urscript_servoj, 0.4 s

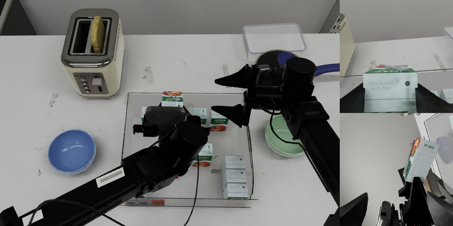R joints 8 102 83 -1 -80 93, 390 -100 261, 9 100 -3, -35 0 -94, 73. L joints -56 96 84 -17 -52 -19, 373 8 229, 94 -1 -34, -3 -100 -6, 50. Camera -24 6 898, 50 1 -87, 0 -100 -1
servoj([0.1330, 1.7829, 1.4419, -0.0246, -1.3899, 1.6153]) # right
rq_move(42) # right
servoj([-0.9708, 1.6751, 1.4707, -0.2967, -0.9114, -0.3309]) # left
rq_move(111) # left

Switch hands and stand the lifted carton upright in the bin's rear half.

servoj([0.1742, 1.8533, 1.5773, -0.2877, -1.1720, 1.4525]) # right
rq_move(41) # right
servoj([-0.8460, 1.7651, 1.7331, -0.8237, -0.6834, -0.5051]) # left
rq_move(143) # left
